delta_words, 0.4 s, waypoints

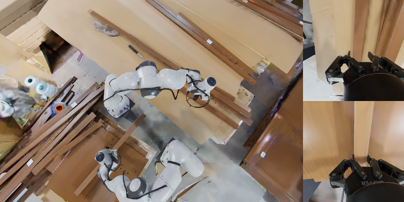R -381 1431 -155, 1 100 -1, -76 1 65, 49. L 411 1194 353, 0 100 0, 60 0 80, 71. Camera 1602, 0 97 25, 100 0 0

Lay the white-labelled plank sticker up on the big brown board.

R right 2 up 3 near 1 ccw 1 close 40 L away 3 tipaway 1 open 1
